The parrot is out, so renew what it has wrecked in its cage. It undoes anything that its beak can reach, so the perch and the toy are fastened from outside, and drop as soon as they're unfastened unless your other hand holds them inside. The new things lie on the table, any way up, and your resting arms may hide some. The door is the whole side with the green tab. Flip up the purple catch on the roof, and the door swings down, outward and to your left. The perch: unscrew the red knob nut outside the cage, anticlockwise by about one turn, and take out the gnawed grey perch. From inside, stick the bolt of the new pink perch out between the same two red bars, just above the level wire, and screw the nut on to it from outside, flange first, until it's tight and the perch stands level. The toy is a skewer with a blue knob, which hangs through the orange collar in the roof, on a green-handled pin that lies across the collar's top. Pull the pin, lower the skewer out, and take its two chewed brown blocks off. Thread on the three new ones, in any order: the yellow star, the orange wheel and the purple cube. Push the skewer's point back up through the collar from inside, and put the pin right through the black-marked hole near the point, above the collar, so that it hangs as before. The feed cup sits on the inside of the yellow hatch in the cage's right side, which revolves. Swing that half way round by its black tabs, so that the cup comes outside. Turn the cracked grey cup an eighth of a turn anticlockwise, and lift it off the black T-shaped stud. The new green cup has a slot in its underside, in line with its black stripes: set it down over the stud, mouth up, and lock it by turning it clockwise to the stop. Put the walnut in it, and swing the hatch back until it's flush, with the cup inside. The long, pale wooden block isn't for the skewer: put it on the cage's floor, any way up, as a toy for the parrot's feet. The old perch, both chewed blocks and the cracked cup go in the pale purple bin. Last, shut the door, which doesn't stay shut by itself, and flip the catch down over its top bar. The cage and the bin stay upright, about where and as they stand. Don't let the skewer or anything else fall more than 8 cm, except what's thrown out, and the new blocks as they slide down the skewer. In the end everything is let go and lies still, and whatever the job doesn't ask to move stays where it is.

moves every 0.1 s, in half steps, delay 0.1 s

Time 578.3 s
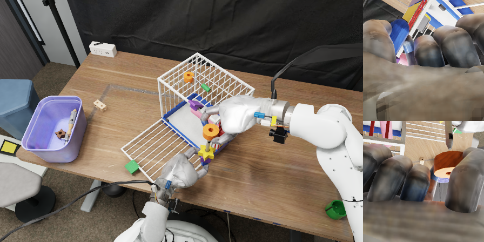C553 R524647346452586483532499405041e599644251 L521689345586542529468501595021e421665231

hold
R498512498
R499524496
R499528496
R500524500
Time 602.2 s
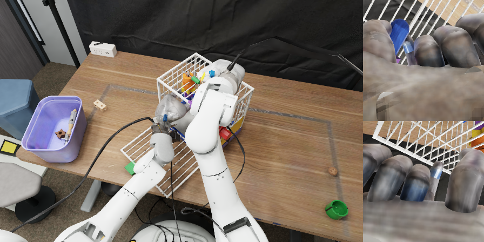C553 R526641391478591536426509433031e538658274 L508684410575539554441499581021e441667274

R581516479514508509500 L500500498498500500531
R600522471515508513500 L500500498500500500531
R608524469513510512508e523536426 L500498500500500500521
R604524470510510510508e512528432 L500488502
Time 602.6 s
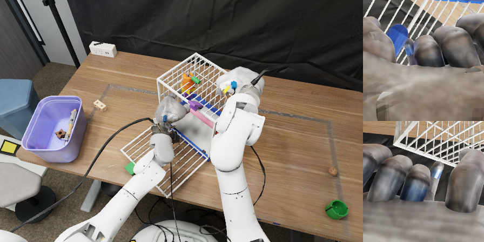C553 R543644387474585547422511438035e544664264 L508686410574541553441501581047e441667274

R586528474508508511513 L502486502
R583530479506510509510 L502484502
R570538485504510507513 L500488502
R563544491503510505510 L500492502
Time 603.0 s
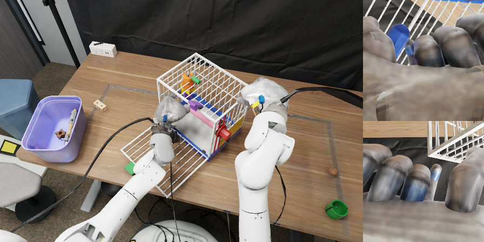C553 R558649383471580553419508443051e547667253 L508685410575540553442501581047e440667273

R552556495503508505514 L483486489
R547564500501508506511 L466478476
R544578503501510504515 L449482462501500506506
R540584508503510504511 L443490453502502510506
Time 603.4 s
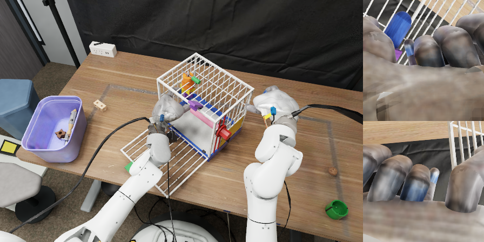C553 R567660384471576558415508448069e547669246 L503681406574540554442499581050e436668269

R533596512501510506516 L448504447504508520500
R533600513501510506512 L454518444507510531500
R528600515503510505508 L455528450506512540500
R525600513503510504500 L460530453505516542500
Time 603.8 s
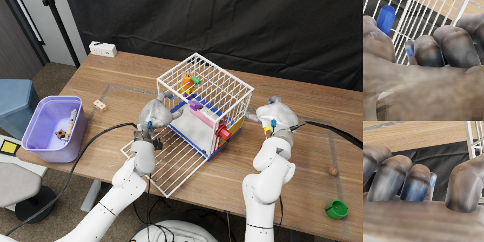C553 R574677387473573563411506454085e544670243 L494682396569551551448485584053e423668262

R519598512501508504500 L448532466506518550500
R515596515501508504500 L440532476507518554500
R509578514500506502500 L434532489506518556500
R500562512500504502500 L434532497504518556500
